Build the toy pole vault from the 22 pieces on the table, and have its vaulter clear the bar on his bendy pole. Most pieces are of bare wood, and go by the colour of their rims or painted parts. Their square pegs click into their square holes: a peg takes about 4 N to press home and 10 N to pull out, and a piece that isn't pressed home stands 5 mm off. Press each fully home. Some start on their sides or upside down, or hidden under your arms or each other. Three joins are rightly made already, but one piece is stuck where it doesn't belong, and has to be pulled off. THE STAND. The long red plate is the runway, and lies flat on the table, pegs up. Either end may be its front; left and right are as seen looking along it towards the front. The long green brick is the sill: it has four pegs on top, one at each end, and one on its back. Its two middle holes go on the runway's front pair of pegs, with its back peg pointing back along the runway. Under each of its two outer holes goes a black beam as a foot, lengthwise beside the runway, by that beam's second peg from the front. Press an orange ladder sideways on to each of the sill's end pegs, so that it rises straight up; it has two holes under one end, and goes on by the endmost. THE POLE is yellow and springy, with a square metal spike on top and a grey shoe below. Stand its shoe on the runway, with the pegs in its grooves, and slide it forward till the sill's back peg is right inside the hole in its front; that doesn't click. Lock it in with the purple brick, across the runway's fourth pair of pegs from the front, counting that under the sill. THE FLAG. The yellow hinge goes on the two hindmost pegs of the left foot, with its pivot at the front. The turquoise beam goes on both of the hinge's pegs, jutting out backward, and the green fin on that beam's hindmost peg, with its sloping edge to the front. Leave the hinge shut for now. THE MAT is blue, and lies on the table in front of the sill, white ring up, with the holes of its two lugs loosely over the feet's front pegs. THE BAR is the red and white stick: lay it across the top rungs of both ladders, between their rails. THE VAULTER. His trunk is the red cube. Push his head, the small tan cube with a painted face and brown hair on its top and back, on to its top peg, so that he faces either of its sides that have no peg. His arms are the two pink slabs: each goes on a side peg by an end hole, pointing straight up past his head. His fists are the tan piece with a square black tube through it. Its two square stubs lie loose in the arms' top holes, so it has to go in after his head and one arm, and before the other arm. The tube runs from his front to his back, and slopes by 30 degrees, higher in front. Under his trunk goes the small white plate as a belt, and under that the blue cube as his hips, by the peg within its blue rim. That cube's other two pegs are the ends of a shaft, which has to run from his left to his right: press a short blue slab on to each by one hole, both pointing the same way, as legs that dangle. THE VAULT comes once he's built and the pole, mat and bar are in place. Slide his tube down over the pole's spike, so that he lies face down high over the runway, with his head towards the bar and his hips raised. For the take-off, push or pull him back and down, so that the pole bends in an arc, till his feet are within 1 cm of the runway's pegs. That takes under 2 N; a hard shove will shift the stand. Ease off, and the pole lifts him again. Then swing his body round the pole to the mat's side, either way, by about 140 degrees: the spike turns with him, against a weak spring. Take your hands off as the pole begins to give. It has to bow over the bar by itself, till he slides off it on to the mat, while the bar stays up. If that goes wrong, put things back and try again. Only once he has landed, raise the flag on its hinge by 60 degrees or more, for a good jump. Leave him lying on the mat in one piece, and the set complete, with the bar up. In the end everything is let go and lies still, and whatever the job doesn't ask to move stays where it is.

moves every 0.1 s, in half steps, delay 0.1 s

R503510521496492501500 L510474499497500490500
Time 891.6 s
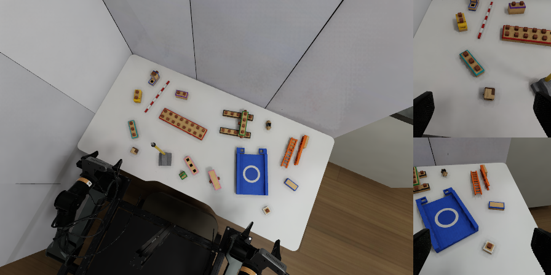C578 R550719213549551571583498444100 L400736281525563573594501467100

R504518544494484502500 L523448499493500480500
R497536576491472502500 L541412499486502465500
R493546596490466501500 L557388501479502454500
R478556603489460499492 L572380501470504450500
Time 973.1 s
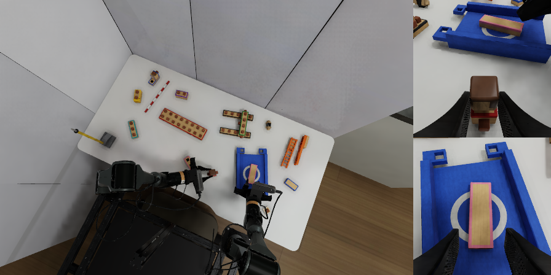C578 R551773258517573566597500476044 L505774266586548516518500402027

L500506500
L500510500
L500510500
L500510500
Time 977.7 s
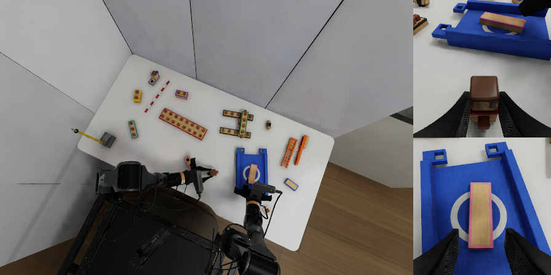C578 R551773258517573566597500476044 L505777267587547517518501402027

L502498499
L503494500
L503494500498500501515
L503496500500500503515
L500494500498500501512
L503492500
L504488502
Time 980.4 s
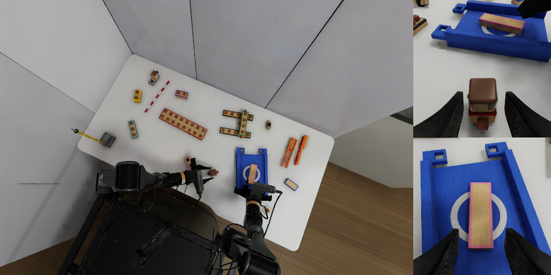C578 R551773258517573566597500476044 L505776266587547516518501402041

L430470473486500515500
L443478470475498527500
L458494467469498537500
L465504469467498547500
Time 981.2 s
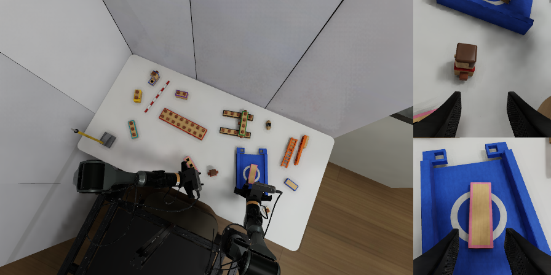C578 R551773258517573566597500476044 L492768258566575502524482405047

L448486500483488554505
L434482512487484559505
L425480520490482562500
L416486528492476567500
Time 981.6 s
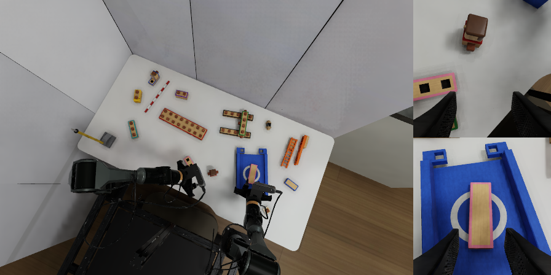C578 R551773258517573566597500476044 L485764259541591498536482409056

L410492533495472571500
L427528529497476558500
L445564521499484545500
L469558510501492526500
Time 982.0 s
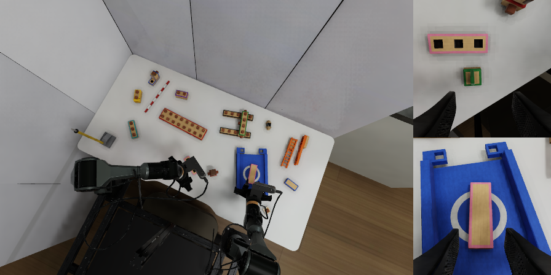C578 R551773258517573566597500476044 L474762263510600498553493416056

L484534506500496513500
L489518502501500507500
L490514501500500506500
L490514501500500506500
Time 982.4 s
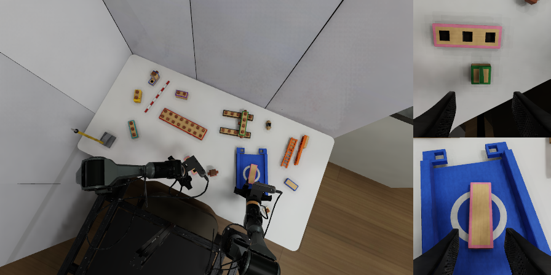C578 R551773258517573566597500476044 L472766265504600499556497417056

L490514501500500506500
L492514499500500506500
L490514498500500506500
L492512499
L492510499
L492510499
L492510499
L492510499
L492510499
L492510499
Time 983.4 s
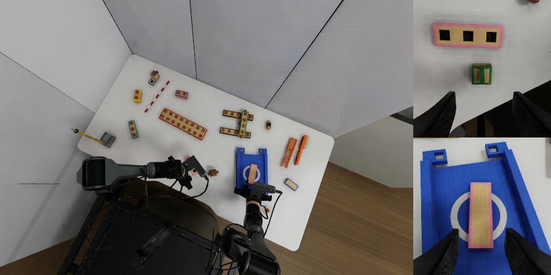C578 R551773258517573566597500476044 L472767265503600499556497417056

L494506500
L497504500
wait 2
L499526498
L497552497
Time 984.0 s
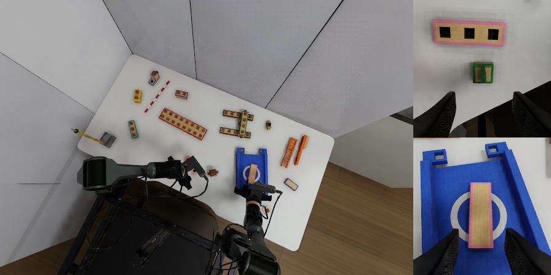C578 R551773258517573566597500476044 L471768264501600499556498417056

L497568497
L500564497500502500500
L502546499
L504536499
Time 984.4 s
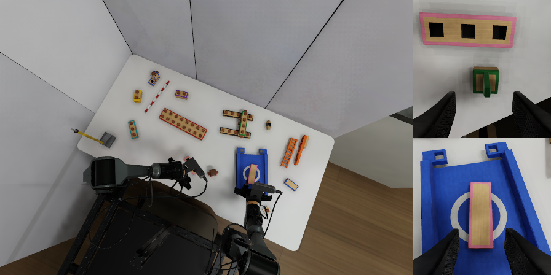C578 R551773258517573566597500476044 L469778264500600499556499417056

L504530499
L504528499
L503524500
L503516500
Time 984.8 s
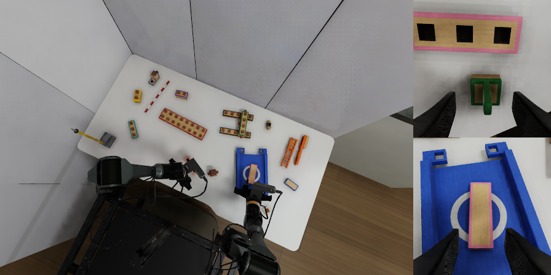C578 R551773258517573566597500476044 L470784264500600499556499417056

L503514500
L503516500
L503518500
L503518500
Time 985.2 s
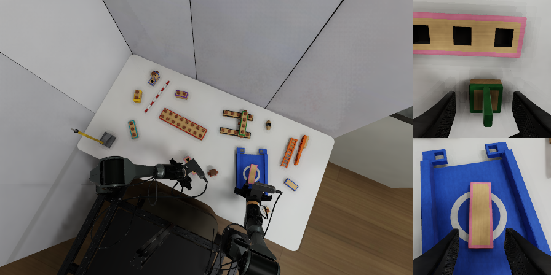C578 R551773258517573566597500476044 L470786264500600499556499417056

L503512500
L502508499
hold
L502502499500502497460
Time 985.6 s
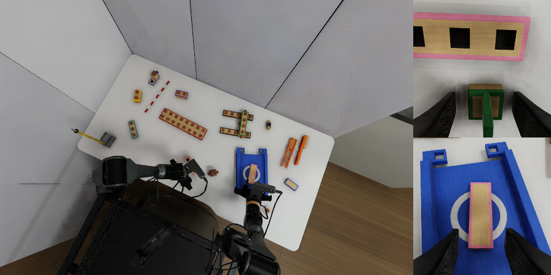C578 R551773258517573566597500476044 L470788264500600499556499417056

L501500502502502499460
L503500500500502500460
L503500500500500500470
L503500500500500500470
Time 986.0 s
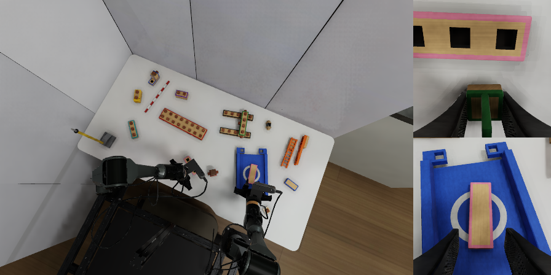C578 R551773258517573566597500476044 L470788264500600499555499417031

L503500500500502500470
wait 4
L500484500
L500468500
L498446507500496500490
L502428514500494497490
L495418549500480497490
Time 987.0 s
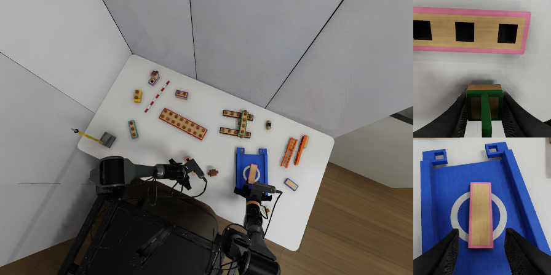C578 R551773258517573566597500476044 L469785264499600499556499417031

L487416583500466497490
L471426610500454497490
L461434620500450497490
L450446622500446497490
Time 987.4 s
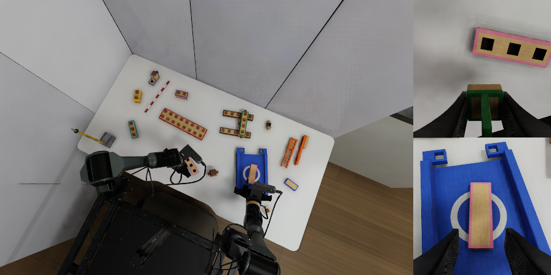C578 R551773258517573566597500476044 L466773278499600499570500429031

L443452621500444497490
L433458616500444497490
L425462612502442496490
L416466604500442494490
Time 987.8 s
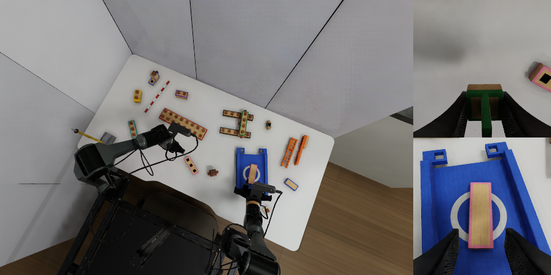C578 R551773258517573566597500476044 L456768299499600499589500454031

L410470601500442494490
L402474592502444496490
L397478586502444496490
L391484575502446496490
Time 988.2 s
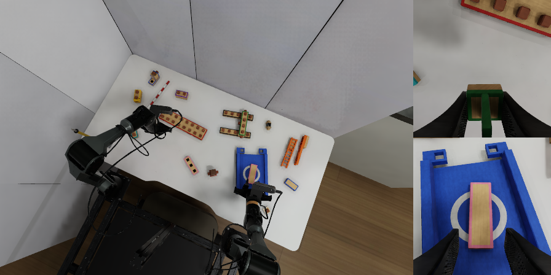C578 R551773258517573566597500476044 L439765317500600499599500485031

L386488569502446496490
L385502559505450496490
L384512552505452496490
L409528536503466497490
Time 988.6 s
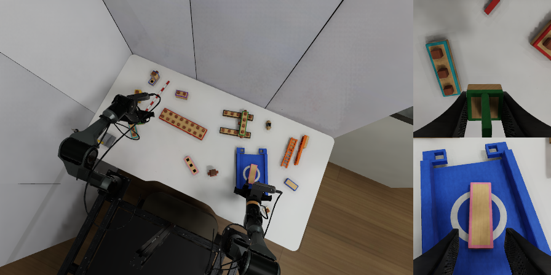C578 R551773258517573566597500476044 L419765329500600499599500516031

L432544522502478499490
L461546507500490497490
L479540503
L489534502
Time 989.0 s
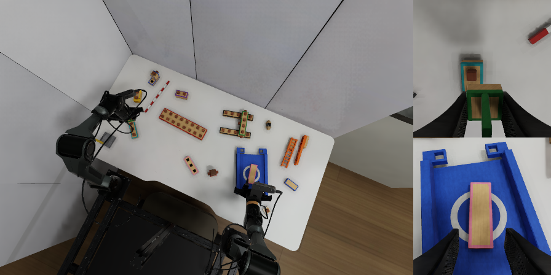C578 R551773258517573566597500476044 L408771333500600499596500529031

L491532502
L496520501
L500510500
hold
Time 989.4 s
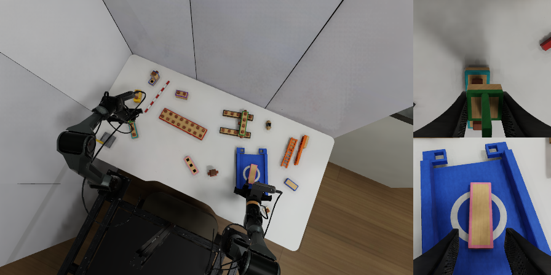C578 R551773258517573566597500476044 L406776333500600500596500529031

hold
hold
hold
hold
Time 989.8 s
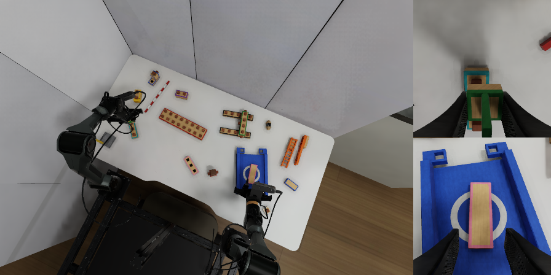C578 R551773258517573566597500476044 L406776333501600500596499529031

hold
hold
L499504498
L495510497
L496508498
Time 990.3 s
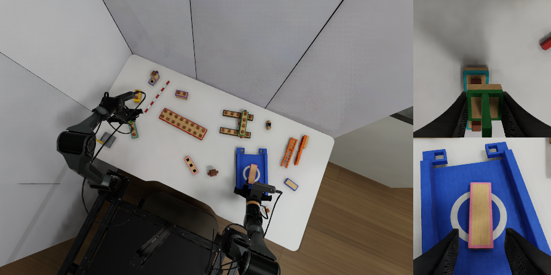C578 R551773258517573566597500476044 L406777332501600500596499529030

L497510497
L497514497
L496518495
L495518494
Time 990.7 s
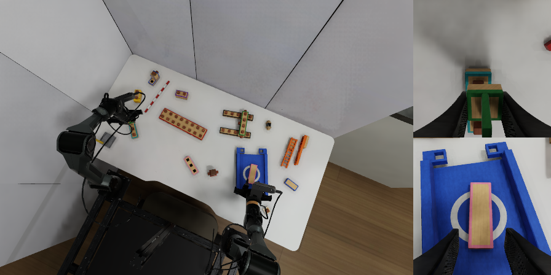C578 R551773258517573566597500476044 L405778332502600501596498529030

L496512495
L497508497
L500504500
hold
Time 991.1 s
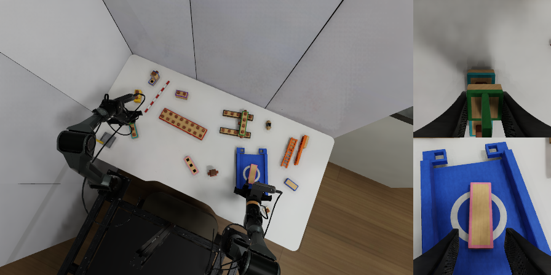C578 R551773258517573566597500476044 L405780332502600501596498529030

hold
hold
hold
hold
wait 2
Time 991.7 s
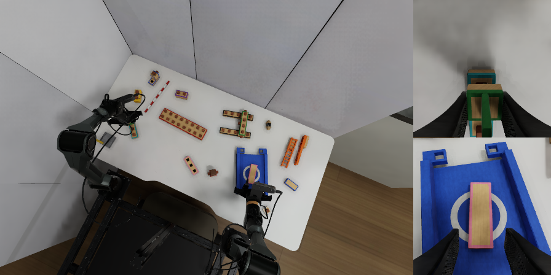C578 R551773258517573566597500476044 L405780331502600500596499529030

L500502500
L497506500
L496508501
L494510500
L496510498
L497512497
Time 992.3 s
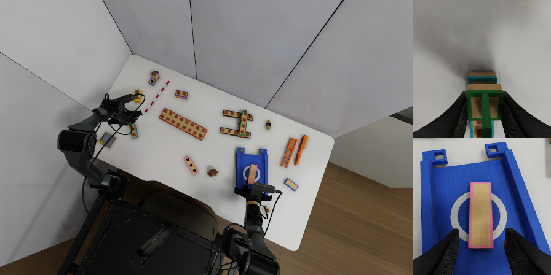C578 R551773258517573566597500476044 L404781332502600500596498529030

L499512498
L500514497
L500512497
L499512498
L500512497
L500512497
L500512497
L499512498
L500512497
L499512498
L499500498
L500486500
L506480498
L513476497497502500490
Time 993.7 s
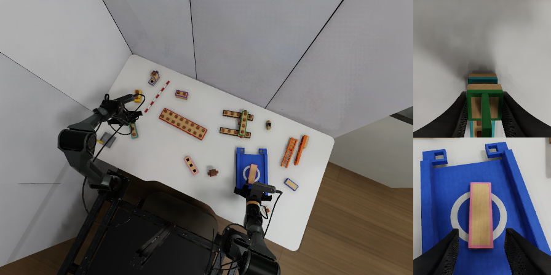C578 R551773258517573566597500476044 L404782332502600500596498529031

L516470500
L515468503
L513474502
L508480503
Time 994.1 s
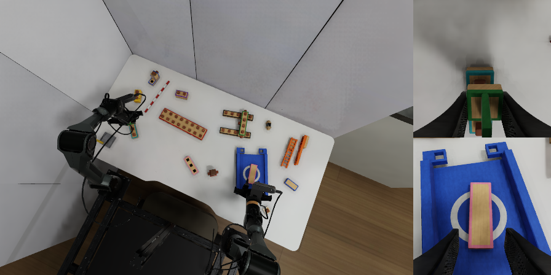C578 R551773258517573566597500476044 L405779331502600499596499528031

L505486503
L505486503
L504486505
L505486503
L505486503
L505486503
L505488503
L505488503
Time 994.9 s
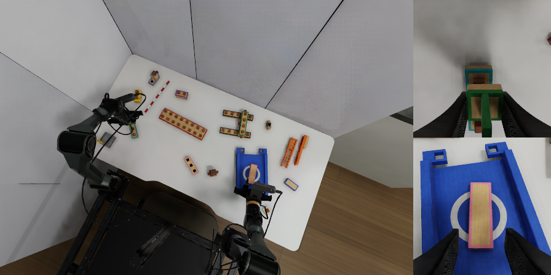C578 R551773258517573566597500476044 L406778331502600499596499528031

L504490505
L504492505
L503492503
L503492503
L503492503
L503492503
L503492503
L503492503
L503494503
L501496502
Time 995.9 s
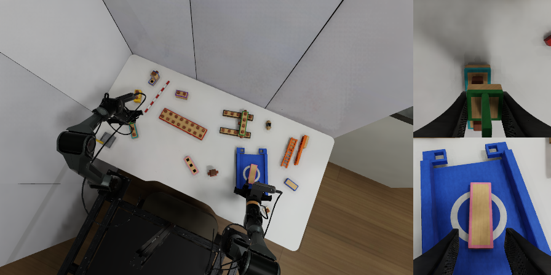C578 R551773258517573566597500476044 L406777331502600499596499528031

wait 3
L500504500
L497508500
L497510500
L494514500500498500490
L493516498
L492520497
L493520495
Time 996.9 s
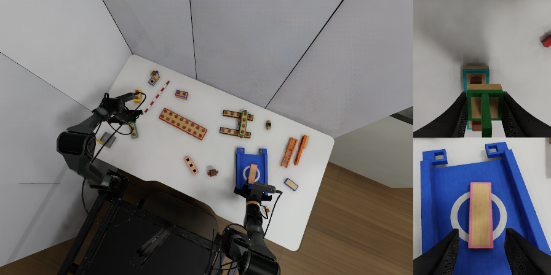C578 R551773258517573566597500476044 L406777332502600500596498528031

L493520492
L493518492
L493516492
L493516492
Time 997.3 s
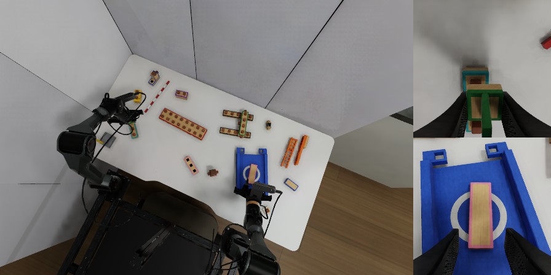C578 R551773258517573566597500476044 L406778332502600501596498528031

L493516492
L493516492
L493514492
L495512494
L496506495
L497506497
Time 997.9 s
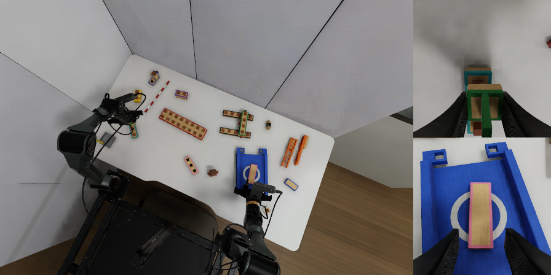C578 R551773258517573566597500476044 L406779332502600500596498529031

L499504496
L497504497
L497504497
L499504498
L499504498
L499504498
L499504498
L500504497
L499504498
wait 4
L499502498
L499504498
L497504500
L497504500
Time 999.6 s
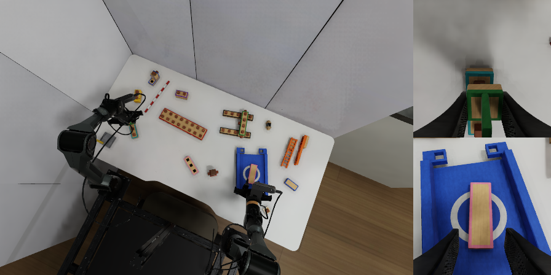C578 R551773258517573566597500476044 L405780331502600499596499530031

L497504500
L496506498
L497504500
hold
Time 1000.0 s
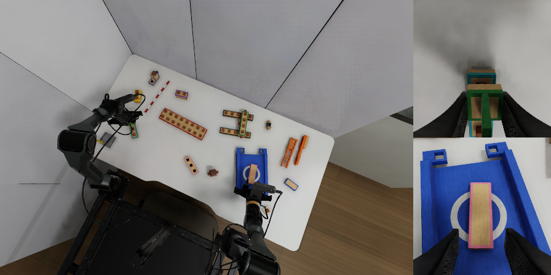C578 R551773258517573566597500476044 L405781331502600499596499530031

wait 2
L498502501
L498502501500502503490
L497504503
L497504503
